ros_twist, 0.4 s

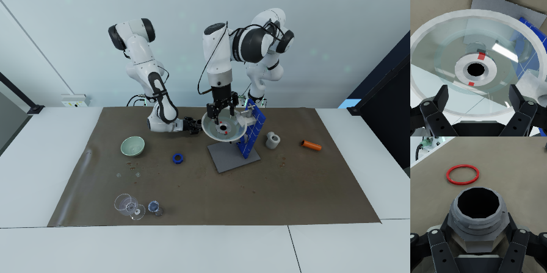R 327 -38 17, -34 84 -42, 93 37 -1, 67. L 564 72 341, 26 18 -95, -58 82 0, 86. Camera 1044 -33 878, -59 3 -81, 2 100 2

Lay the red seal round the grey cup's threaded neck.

right_twist: {linear: {x: 0.000, y: 0.000, z: 0.000}, angular: {x: 0.00, y: 0.00, z: 0.00}}
right_gripper: {position: 0.027}
left_twist: {linear: {x: -0.146, y: -0.002, z: 0.082}, angular: {x: -0.17, y: 0.01, z: 0.47}}
left_gripper: {position: 0.086}
